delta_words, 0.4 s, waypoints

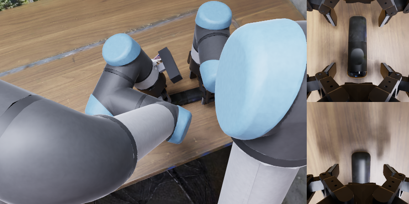R 130 844 560, 0 100 0, 31 0 -95, 85. L 43 852 529, 40 91 12, 32 -1 -95, 85. Camera 879, 0 85 52, 100 0 0

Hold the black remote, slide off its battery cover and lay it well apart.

R down 5 tipaway 0 L right 3 down 2 away 3 tipaway 1
